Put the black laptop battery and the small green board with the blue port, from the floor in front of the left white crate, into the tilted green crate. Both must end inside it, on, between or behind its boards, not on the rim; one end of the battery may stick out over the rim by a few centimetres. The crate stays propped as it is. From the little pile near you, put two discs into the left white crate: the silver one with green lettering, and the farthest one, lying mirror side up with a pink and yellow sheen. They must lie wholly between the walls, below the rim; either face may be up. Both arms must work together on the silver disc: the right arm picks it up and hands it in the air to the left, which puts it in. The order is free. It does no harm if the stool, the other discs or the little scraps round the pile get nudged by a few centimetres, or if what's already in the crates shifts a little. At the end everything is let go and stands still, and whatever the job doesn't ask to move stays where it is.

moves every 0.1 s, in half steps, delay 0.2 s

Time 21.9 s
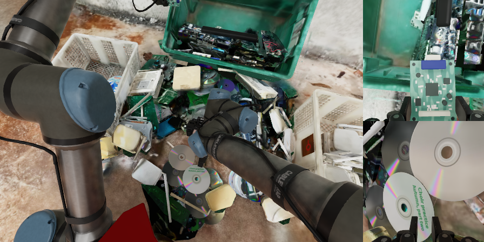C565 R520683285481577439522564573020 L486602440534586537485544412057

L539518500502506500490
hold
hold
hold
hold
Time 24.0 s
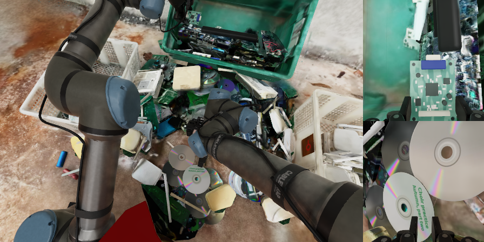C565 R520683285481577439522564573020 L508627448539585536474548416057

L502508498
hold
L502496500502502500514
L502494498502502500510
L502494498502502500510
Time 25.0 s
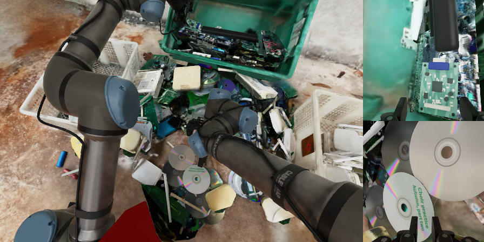C565 R520683285481577439522564573020 L508628448539585536473548417067

L493476489500500500462
L501476485500500500462
L502472483500500500464
L503474485500500500479
L502486491500500500494
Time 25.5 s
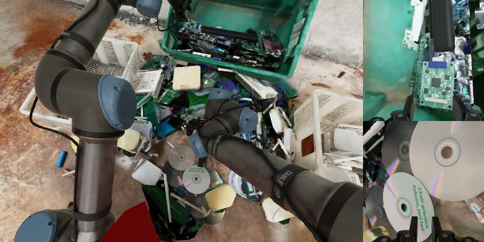C565 R520683285481577439522564573020 L507623445539585536473548417051

L502496498
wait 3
L501500494498500500500
L498500480492498500500
L495502460482496500500
L490500439471492500500
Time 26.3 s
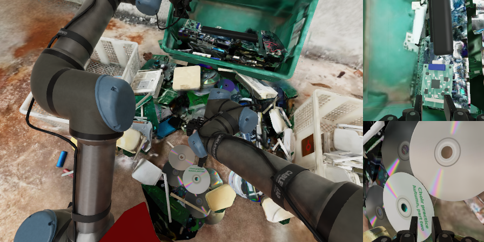C565 R520683285481577439522564573020 L507620443539585536473547416030

L486498419462490502500
L482490400458488503500
L481486385454488504500
L478480374452486505500
L477474368448484507500
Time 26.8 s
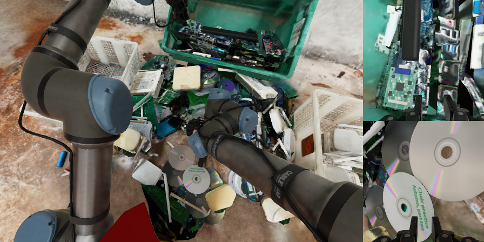C565 R520683285481577439522564573020 L505620429536591518478527406030

L477466368450484507500
L478462372455486508500
L480462382461488507500
L480464400467488507500
L487470421475490506500
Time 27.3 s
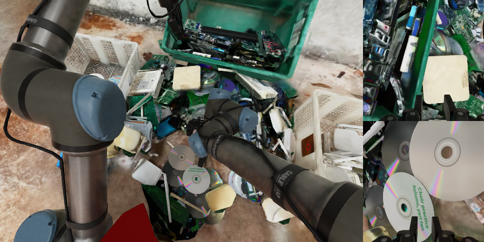C565 R520683285481577439522564573020 L499614397531594483490486402030

L491480451484494503500
L497490478492498502500
L499498494
hold
L500504500
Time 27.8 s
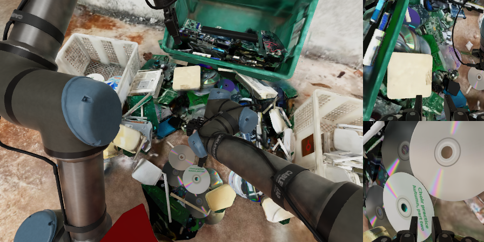C565 R520683285481577439522564573020 L497609384529591471496471405030

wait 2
L486508491494498501500
L447524465477492505500
L397538423455486508500
L358536384435478510500
L347522354423476511500
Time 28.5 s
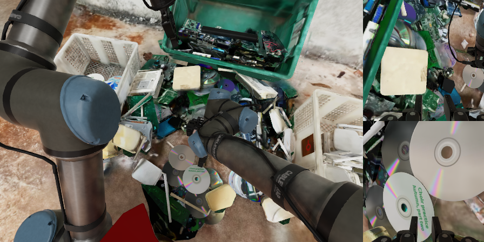C565 R520683285481577439522564573020 L491612380528589463499462407030

L352502342418474510500
L376482349423476505500
L407472375437478502500
L443474420459486501500
L475486462482494500500
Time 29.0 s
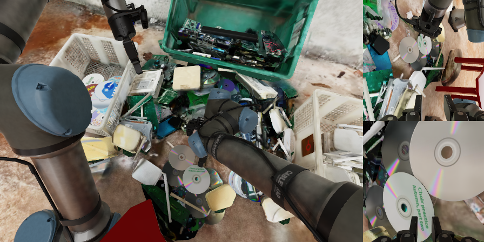C565 R520683285481577439522564573020 L461614348533557425517418445030

L492494492
hold
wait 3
R500506500500500500492
R500510500500500500492
R500514500500500500493
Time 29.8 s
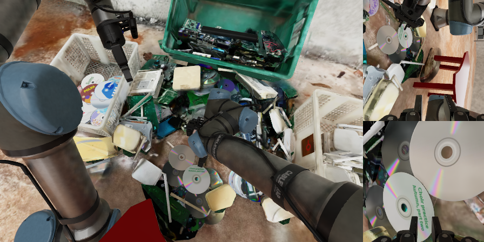C565 R520683285481577439522564573020 L456612341536547419519412457030

R502514498
R502514498498502500500
R502514498
R500510500
R500508498
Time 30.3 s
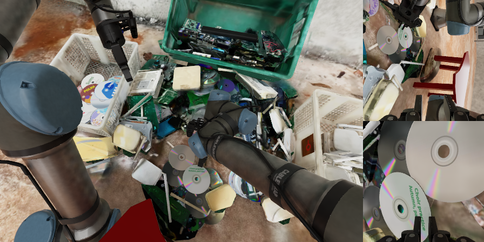C565 R520686285481577439523564573012 L456612341536547419519412457030

R500508498
R500510498
R500510498
R500508498
R500506498
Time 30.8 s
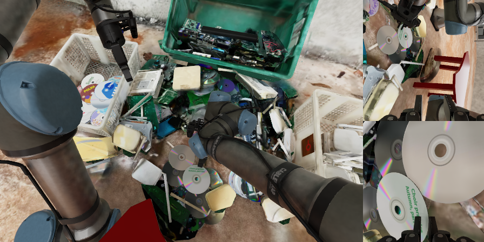C565 R520687285480576439523564573012 L456612341536547419519412457030

R500506498
R497506497
R497508497
R497506497
R499504496
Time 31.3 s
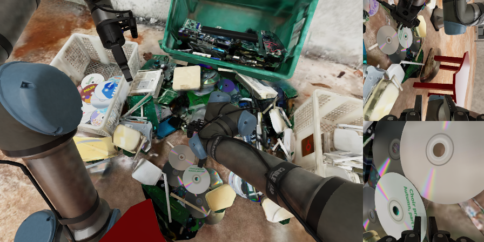C565 R520688285480576439523564573012 L456612341536547419519412457030

R499502494
R498502492
R497502495
R497500495
R497500497
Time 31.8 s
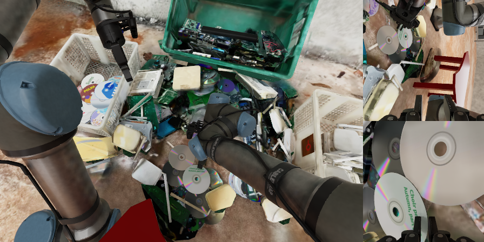C565 R520689284481576438523565573012 L456612341536547419519412457030

hold
hold
hold
R498498500500502500488
R500496498500502500488
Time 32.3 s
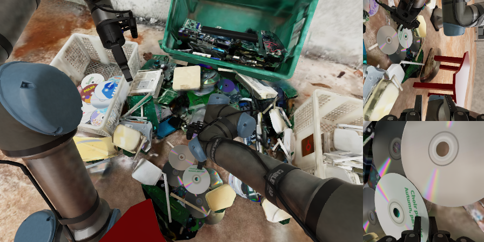C565 R519689283480576438523565573012 L456612341536547419519412457030

R500496498500500500489
R500498498500500500490
R500488502500500500491
R501478506500500500491
R504468507
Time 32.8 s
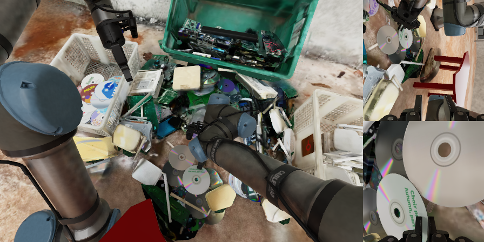C565 R519688283480576439523565573009 L456612341536547419519412457030

R504468509
R504468509
R502468510
R502468510
R502468510
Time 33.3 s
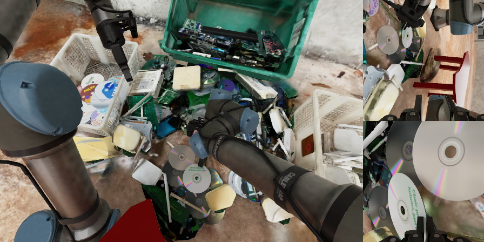C565 R520682284480576438523565573006 L456612341536547419519412457030

R504480507
R503490503
hold
hold
hold
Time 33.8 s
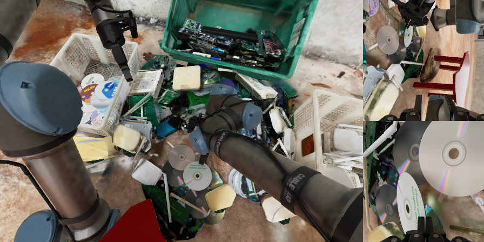C565 R520677285480576438523565573004 L456612341536547419519412457030

hold
R499494513504506499496
R493474543514520499496
R489444580527540502496
R491414607536554504496
R494396612537560508496
R499398598531556510496
R502426565520540508496
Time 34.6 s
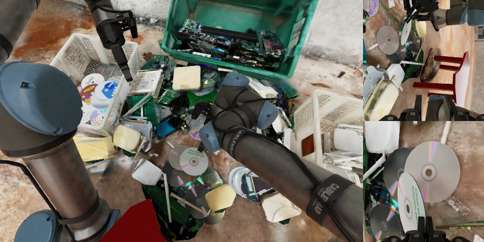C565 R519669297469583455537555575004 L456612341536547419519412457030

R503464530509520504496
R500492508
hold
hold
hold
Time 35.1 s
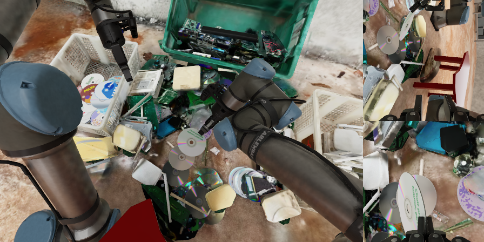C565 R518655310455587478555546570004 L456612341536547419519412457030

R498500502
R492500508500504502496
R480500519503508503496
R468500530506514507496
R457500536508518508496
R447496540509522512497
R442494544510524516497
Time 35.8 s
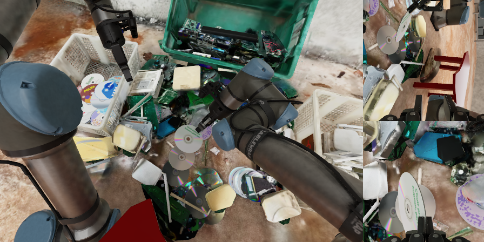C565 R515654314452586483558546567004 L456612341536547419519412457030

R438488544509526521497
R434482545507528523497
R431476542506530525497
R431472538506528527497
R433466531505528530497
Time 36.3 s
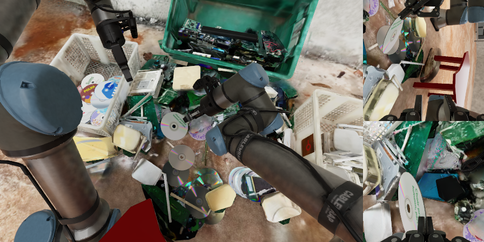C565 R503652323439580498563550560004 L456612341536547419519412457030

R436460524502526534497
R440456515500524537497
R446454506498520537497
R451452499498518535497
R457452491496516536497
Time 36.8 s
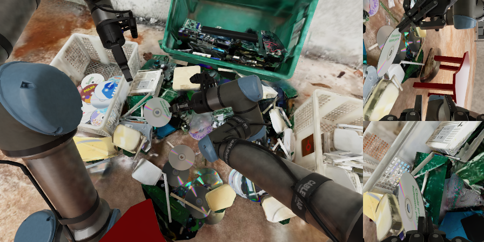C565 R487642331421560516559565547004 L456612341536547419519412457030

R464454485496512536497
R471456480495508534497
R478460476495506532497
R482466475494504528497
R487472476493504524497
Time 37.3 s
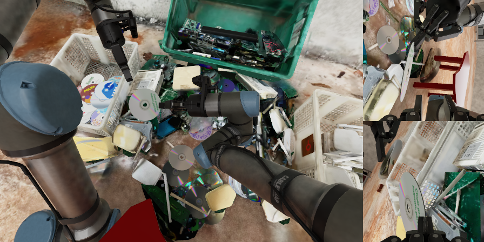C565 R479631329410537524543581539004 L456612341536547419519412457030

R489478480494502520497
R494484481497500513497
R497492488498500509497
R499496494
R498498498
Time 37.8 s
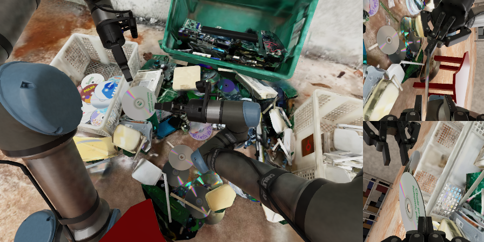C565 R476625325406523525531588535004 L456612341536547419519412457030

hold
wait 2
L509512484502502498500
L524534452505504493500
L531542436505506493500
L521528454503504495500
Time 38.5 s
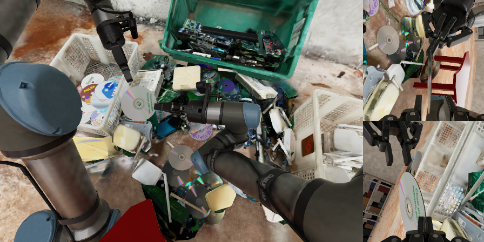C565 R476625324406521525529589535004 L456613340536547420518412457030

L507508486
hold
hold
hold
L500500500500500500470
L500500500500500500470
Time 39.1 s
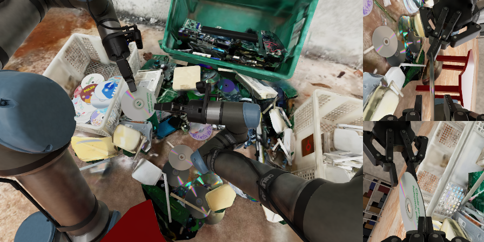C565 R476625324406521525529589535004 L459617333536548420515412455030

L500500498500500500471
L500500498500500500486
hold
hold
R500500500500500500517
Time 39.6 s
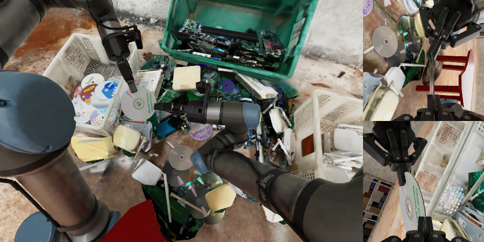C565 R476625324406521525529589535004 L459617333536548420515412455002

R500500500500500500517
R500500500500500500516
R500500500500500500505
hold
hold
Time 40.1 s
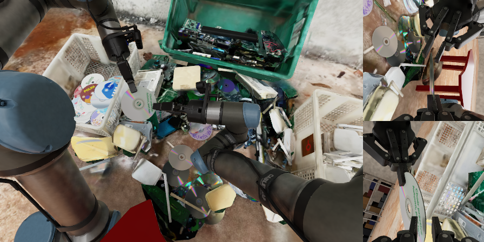C565 R476625324406521525529589535020 L459617333536548420515412455002

L450498534506502501498
L331494599517508504498
L215492647526514508498
L278496607518512508498
L342498562511508506498
L441500519
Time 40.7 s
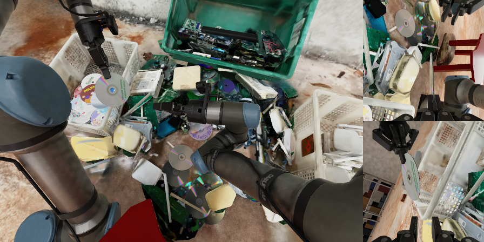C565 R476625324406521525529589535020 L428616349530557424515418445002

L452500517
hold
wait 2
L482524512500502502498
L441578538503504503498
L386644566508506507498
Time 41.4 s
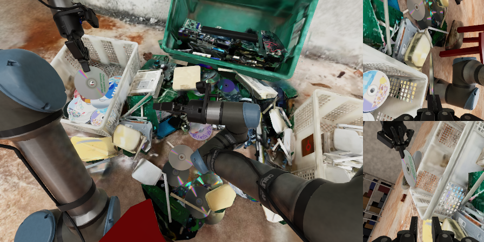C565 R476625324406521525529589535020 L415616354527560425515420442002

L349684577510508510498
L350680564510508510498
L390632541506506507498
L446564516
L485518505
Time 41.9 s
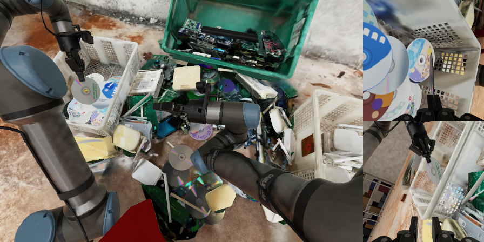C565 R476625324406521525529589535020 L390647367519566428516425436002

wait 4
L498510500
L498520500
L498526498
L500526498
L500520498
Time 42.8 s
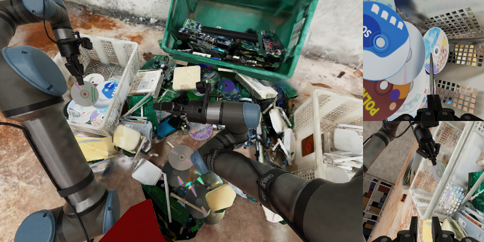C565 R476625324406521525529589535020 L385654369519567428516425435002

L500516500
L500510500
L500506500
L500502500500500500528
L500500500500500500528
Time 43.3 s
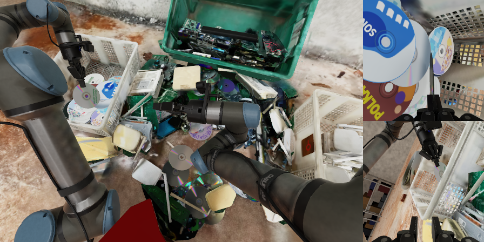C565 R476625324406521525529589535020 L385657369519567428516425435002

L500500500500500500527
L500500500500500500515
L499510504
L496520511
L495530515
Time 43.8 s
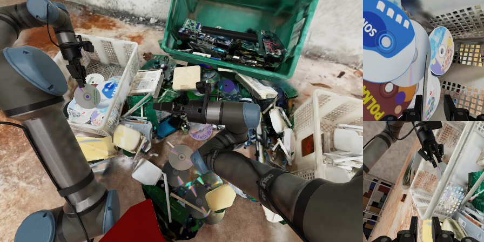C565 R476625324406521525529589535020 L385658369519567428516425435029

L497522513
L497522513
L496520517
L497526521
L498520517
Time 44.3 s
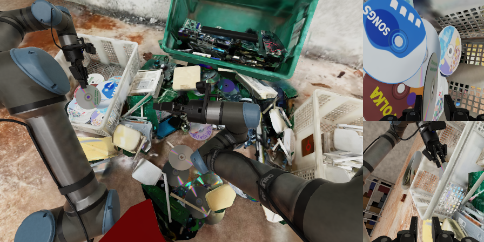C565 R476625324406521525529589535020 L385662371519566428516425436029

L498510517
L497498521
L495494524
L497494521
L496496519
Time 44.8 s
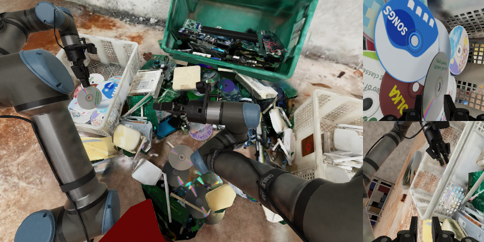C565 R476625324406521525529589535020 L383666376519567428516425435029

L496494517
L497496515
L500496510
L499488506
L501476506
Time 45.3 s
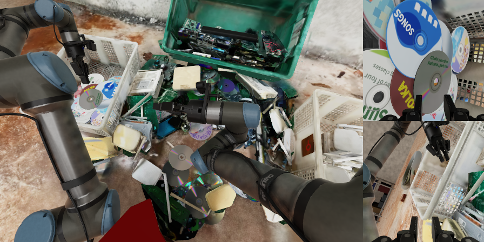C565 R476625324406521525529589535020 L382664379519567428516425435029

L499466506
L499468506
L501480504
L500492502
hold
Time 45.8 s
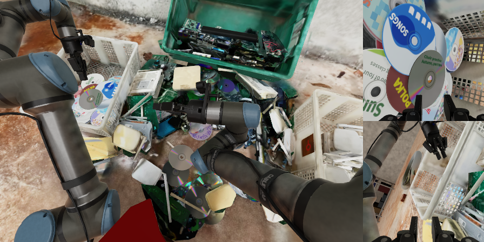C565 R476625324406521525529589535020 L382659381519567428516425435029

hold
R501506494493502497500
R503522479478510493500
R513546456456522485500
R526570433440536479500
R547590416432544472500
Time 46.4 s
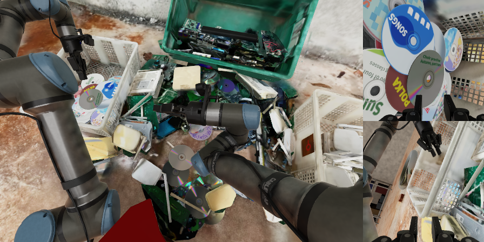C565 R476628322407526526533591526020 L382659381519567428516425435029

R567600407436548469500
R583598412444546471500
R582582425460540476500
R559554450474526483500
R530524477490512492500
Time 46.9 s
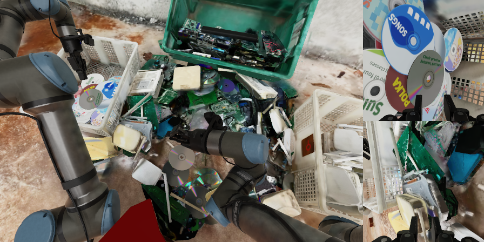C565 R487646305425556534550583474020 L382659381519567428516425435029

R507504494
hold
hold
hold
R503512495498504498500
